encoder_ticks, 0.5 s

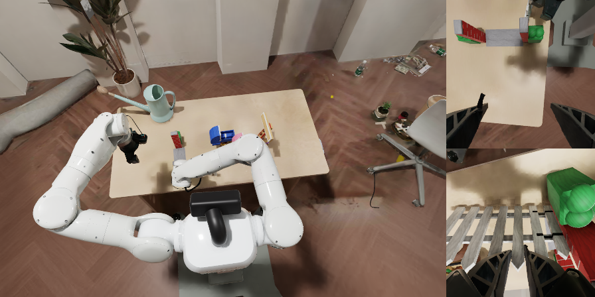R joints 4 -98 -26 -91 -18 26 73, 391 119 127, 49 -10 -87, 18 98 -1, 14. L joints -68 -27 64 -102 -29 27 -79, 385 341 320, 7 -3 -100, -99 -10 -7, 75. Camera -138 -21 1304, 46 -1 -89, -6 -100 -2
2096,936,1755,1018,1838,2342,2880,14,1276,1742,2780,888,1716,2352,1145,75

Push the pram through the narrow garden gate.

2096,936,1755,1018,1838,2342,2880,0,1329,1557,2700,998,1548,2364,1139,76
